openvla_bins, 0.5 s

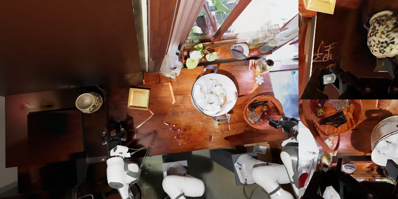R 776 110 1171, -9 -35 93, -99 11 -5, 89. L -216 164 1144, -17 -74 65, -98 18 -5, 88. Camera 1401, 0 -13 -99

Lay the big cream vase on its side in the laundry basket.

128 128 128 128 128 128 255 83 121 127 147 125 126 254
